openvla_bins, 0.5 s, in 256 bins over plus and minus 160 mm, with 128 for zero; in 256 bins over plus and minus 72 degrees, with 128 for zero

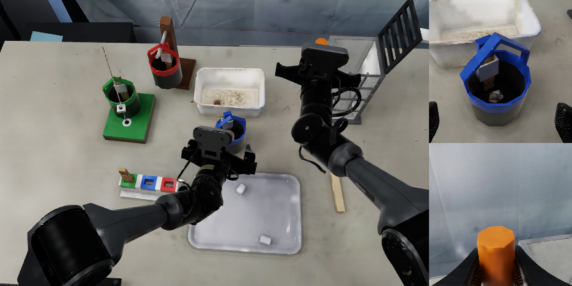R 218 -192 754, 20 -81 56, 98 17 -12, 24. L 25 5 840, 22 -46 86, 97 21 -14, 99. Camera 850, -3 -44 -90

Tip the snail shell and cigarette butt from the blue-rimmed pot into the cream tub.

128 131 142 128 128 128 0 136 111 159 128 128 128 255
